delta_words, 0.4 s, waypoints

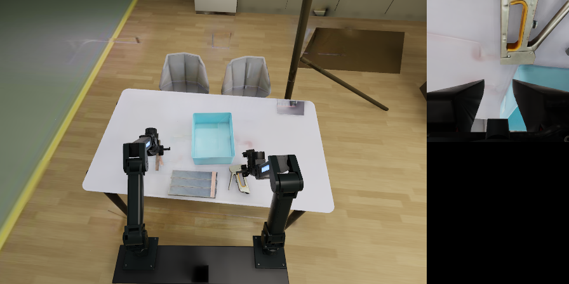R 190 1085 532, -8 87 49, -98 0 -17, 33. L -335 1189 687, -3 97 25, -100 -1 -7, 18. Camera 1216, 0 84 54, 100 0 0

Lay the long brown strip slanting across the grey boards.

R right 0 tipaway 0 close 1 L right 6 up 17 near 6 ccw 1 close 18
